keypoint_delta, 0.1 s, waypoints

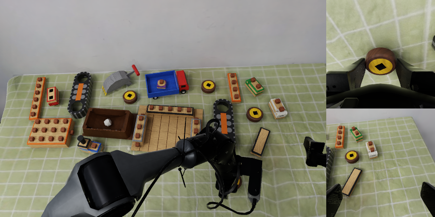R 352 507 216, 10 63 77, 99 0 -13, 100. L 162 690 193, 33 94 -10, 30 0 96, 51. Camera 711, -4 84 54, 100 5 0

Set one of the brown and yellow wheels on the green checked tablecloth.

R500501499500499501500497503 L500500500505499515497499486
